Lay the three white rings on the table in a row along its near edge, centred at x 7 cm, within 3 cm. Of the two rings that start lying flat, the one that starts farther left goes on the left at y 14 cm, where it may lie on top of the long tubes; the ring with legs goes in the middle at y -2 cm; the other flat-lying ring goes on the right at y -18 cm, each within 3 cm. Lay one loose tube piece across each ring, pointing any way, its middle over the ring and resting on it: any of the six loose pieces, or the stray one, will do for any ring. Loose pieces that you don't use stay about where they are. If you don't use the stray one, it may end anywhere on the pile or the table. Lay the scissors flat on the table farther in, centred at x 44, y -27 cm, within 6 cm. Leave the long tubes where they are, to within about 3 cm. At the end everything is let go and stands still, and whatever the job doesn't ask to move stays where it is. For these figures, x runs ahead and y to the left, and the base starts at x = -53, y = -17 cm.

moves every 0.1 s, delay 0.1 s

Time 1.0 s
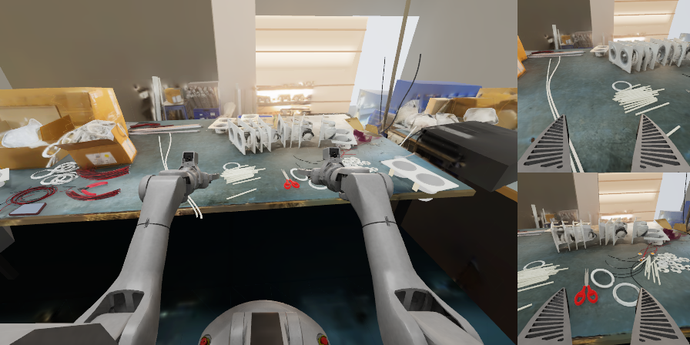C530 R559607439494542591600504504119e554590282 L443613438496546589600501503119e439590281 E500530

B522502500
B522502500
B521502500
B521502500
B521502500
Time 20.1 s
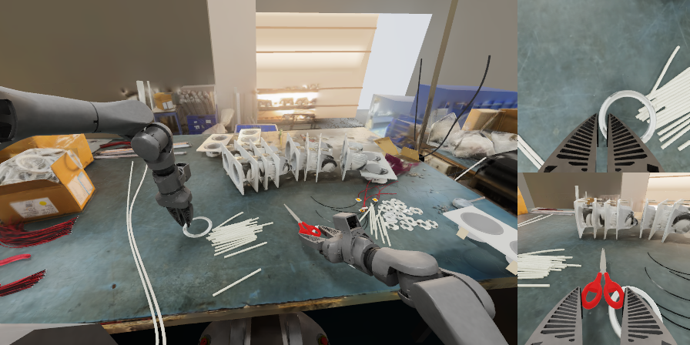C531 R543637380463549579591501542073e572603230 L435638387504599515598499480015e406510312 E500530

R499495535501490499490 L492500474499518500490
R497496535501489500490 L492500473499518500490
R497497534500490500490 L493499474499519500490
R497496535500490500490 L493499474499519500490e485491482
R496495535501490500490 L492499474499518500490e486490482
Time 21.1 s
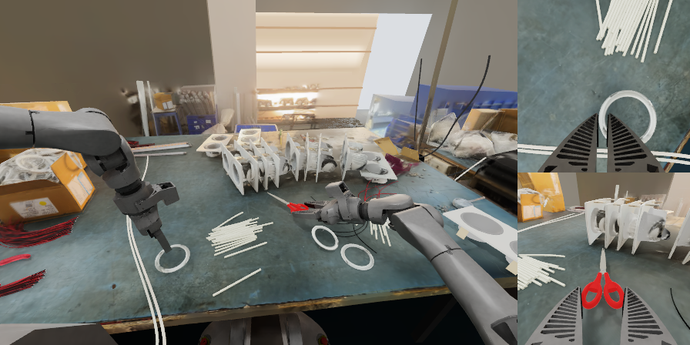C531 R540638410437549560569501572072e585597274 L427639361511599508563499422015e390507294 E500530

R502509529501494499490 L496500481501517499490
R500505518501497500490 L498500490501510499490
R499503510 L499503493500506499490e498498495
R498509503 L496508490500506500490e498498496
R497511502 L496505494501506500490
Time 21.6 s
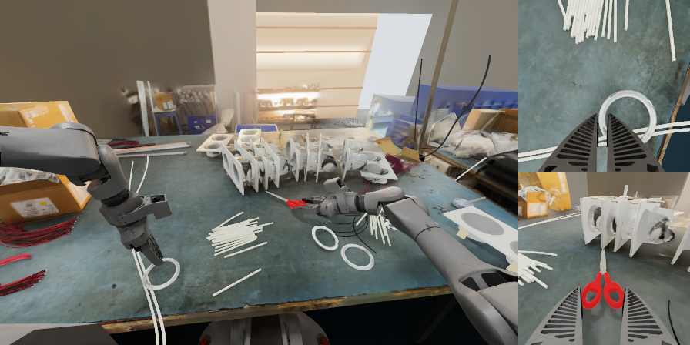C531 R541643420433549556564500577072e583591288 L424643352514599505544498410015e385507287 E500530

R498506502 L499501498501503500490
R498504501 L499504499
R498504500 L498507499
R498505500 L498508499
R499504500 L498508500e504497506
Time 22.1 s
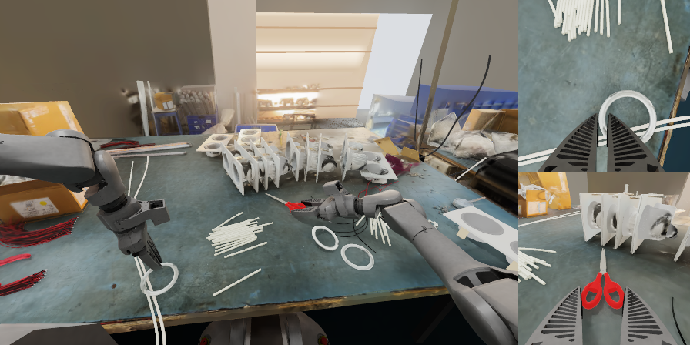C531 R540645420433548556564500577072e581591289 L425644351514599505541499409015e385507286 E500530

R499503500 L498506500e504495506
R499502501500500499519 L498501506
R499502501500500499519 L498504505
R498501500500500500517 L497505502
R498501500 L498503501500500501516
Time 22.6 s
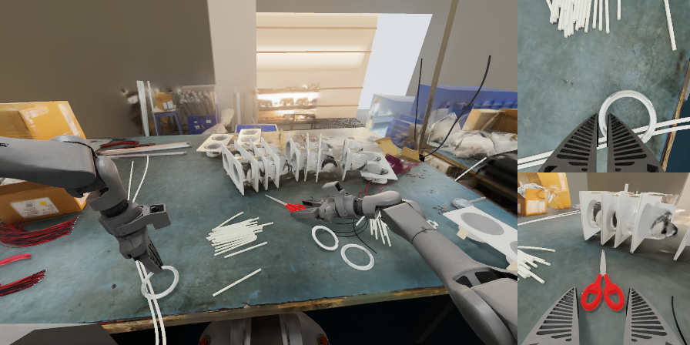C531 R541646420433549556564500577088e581591289 L425647350514599505541499409015e386507288 E500530

L498501502500500501516
L498500502500500500514
L497500502e503495504
L498500502e503495504
L499497507
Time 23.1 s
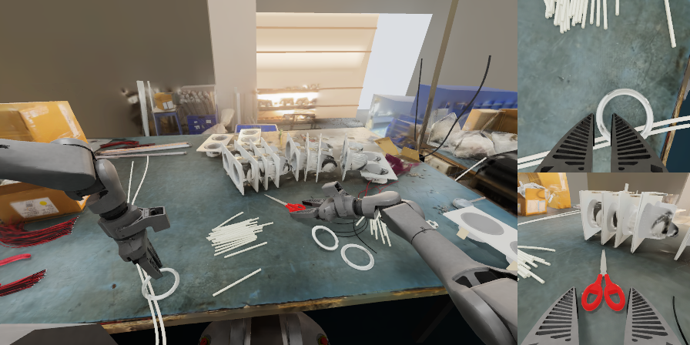C531 R540646420433549556564500577089e581591289 L424648350514599505541499409029e386506288 E500530

hold
L498502498
L498501498
hold
hold
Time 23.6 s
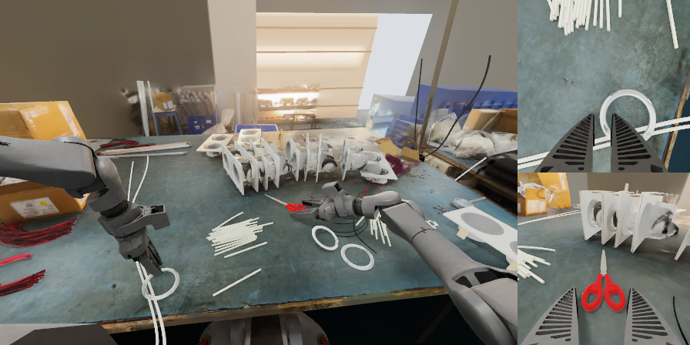C531 R540646420433549556564500577089e581591289 L424648351514599505541499409029e387506289 E500530

hold
hold
R500488499 L502489500
R500475499 L504477500
R505473492493501496500 L513474497499499501500
R507475485486501492500 L521477496499499502500
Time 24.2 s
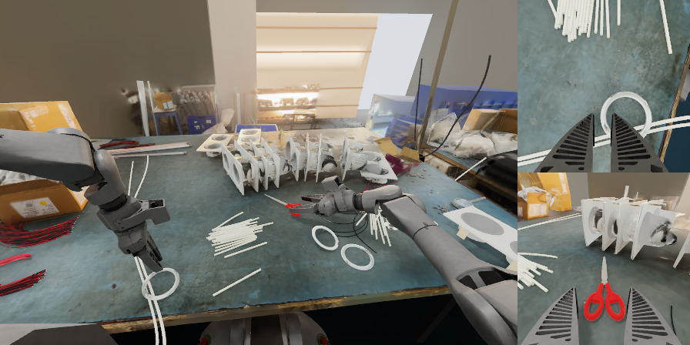C531 R539638419434552554564502577089e583590289 L426641351514599505542499409029e387503288 E500530

R508479480484504490500 L526486495499499503500
R510482478486507490500 L527493493499499503500
R510491475487509490490 L528499490498499503500
R510496475488511490490 L528502490497499503500
R509498477488513491483 L527504490497500503500
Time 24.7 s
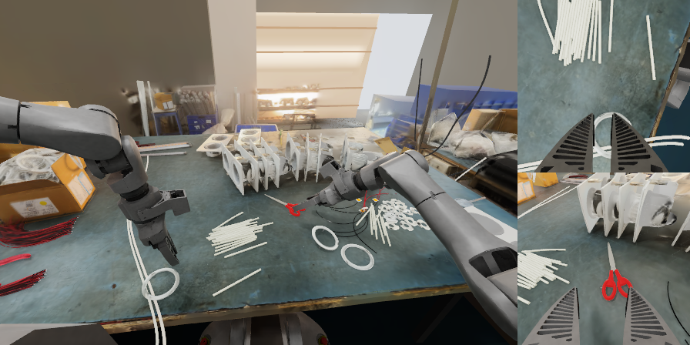C531 R542632408448573545573510568082e588587291 L440636350511599505545500410029e392499294 E500530

R509500478490511494489 L527504491498500503500
R503498488494508495500 L514503493
R510499489493512491489e548454517 L514503493498499502500
R515496485490518489489e538453522 L523502493498498502500e521494519
R521496476487523487484e529457523 L527502494498499503500e527493522
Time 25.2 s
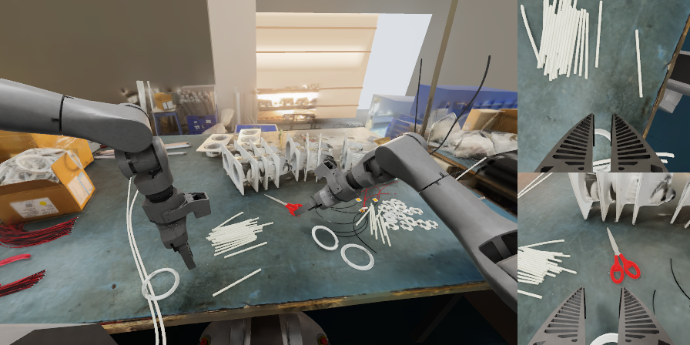C531 R540633401458581541580512558058e593581294 L452636347508600503547498412029e399499302 E500530

R525496468484527486489e521461522 L528501497
R527495461481530485483e525456521 L529502496499500503496
R530494456479533484489e540433522 L529503494499499503500
R537494452476536484500e548408526 L529503495
R550494450474541483500e547389528 L530504495499499502500
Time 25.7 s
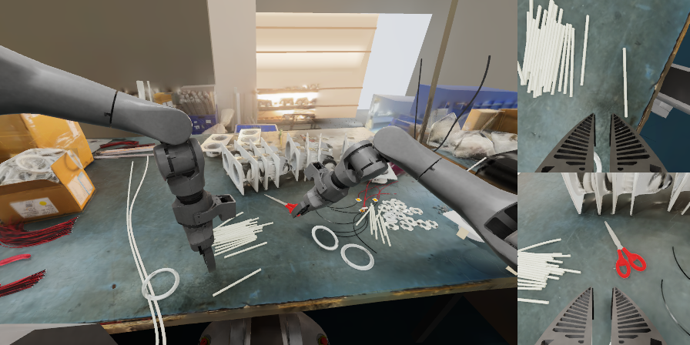C531 R534633396468586540588511547032e599571300 L467637345504600501549499413025e412497312 E500530

R562495458477538484500e540400522 L519503497e525494511
R571494471481535485500e532416514 L507501500e513493504
R568491478484533487500e521425512 L511500499
R547485489490526490500e510435512 L519502496499500501500
R522478504497517494500e500449513 L519504497
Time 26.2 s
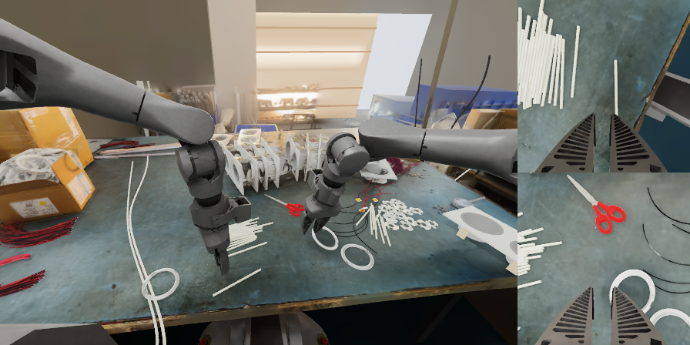C531 R548637378496598519600502507032e609544307 L476638344502600500550499413025e423495317 E500530

R503480512501507498500 L512502498
R498488510 L509502498499499500500
R500497504 L510502498
Re499483503 L510503499
Re499479503 L509503498
